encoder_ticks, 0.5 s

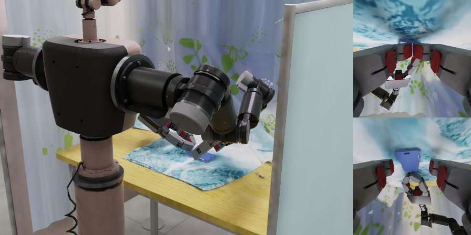R joints -50 102 -107 68 38 -84 -54, 515 -61 39, 13 68 -72, -98 19 1, 105. L joints 6 100 -127 5 -23 65 -94, 541 18 27, 15 -85 -50, 98 18 0, 3. Camera -843 -989 752, 74 59 -33, 62 -78 0
1477,3211,829,2826,2485,1095,1437,105,2120,3183,607,2106,1781,2784,976,3

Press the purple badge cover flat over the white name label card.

1475,3210,831,2812,2487,1103,1428,106,2120,3183,607,2106,1781,2784,976,3
